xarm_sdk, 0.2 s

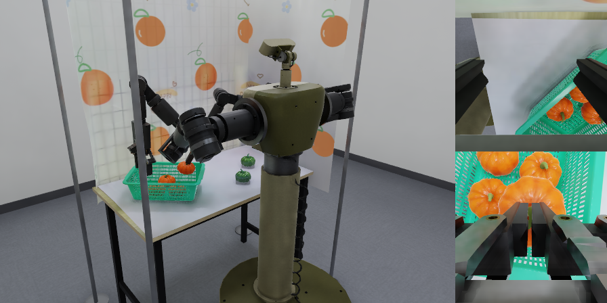R 457 140 151, 27 41 -87, 84 -54 0, 3. L 337 430 211, 0 3 -100, 100 -1 0, 78. Camera -824 960 746, 72 -60 -34, -64 -77 0
right.set_servo_cartesian([456.5, 139.7, 150.7, 179.8, -29.7, 57.2])
right.set_gripper_position(33)
left.set_servo_cartesian([337.1, 429.7, 210.9, 179.8, -1.5, 89.3])
left.set_gripper_position(850)

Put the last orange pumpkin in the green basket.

right.set_servo_cartesian([456.5, 139.8, 139.2, 179.8, -30.0, 57.4])
right.set_gripper_position(0)
left.set_servo_cartesian([337.3, 430.0, 210.9, 179.8, -1.5, 89.3])
